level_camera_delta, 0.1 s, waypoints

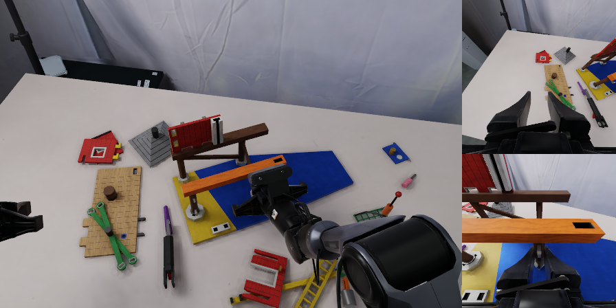R 61 675 436, -31 47 83, 94 0 35, 15. L -363 523 288, 0 70 71, 100 0 0, 31. Camera 734, 0 79 61, 100 0 0

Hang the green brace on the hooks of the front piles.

R499500503500500500485 L499500500500500500501
